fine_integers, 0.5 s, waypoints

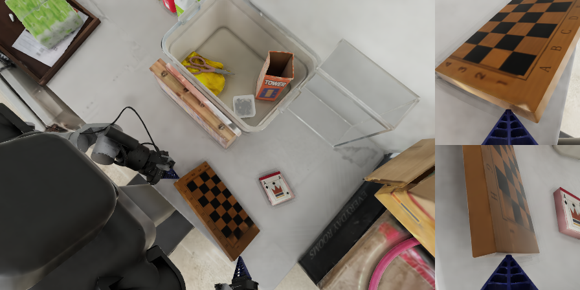R 94 -416 101, 58 57 -58, 80 -29 52, 0. L 148 -53 91, 19 -76 -62, -88 -41 24, 0. Camera 249 -168 1019, 10 9 -99, 68 -74 0
9380,-41628,10079,-20421,-18481,-14246,0,14791,-5277,9076,20643,-11537,7812,0

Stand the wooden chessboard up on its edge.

11224,-41009,12224,-20092,-18382,-14502,0,16602,-6264,11727,20491,-11391,7972,0
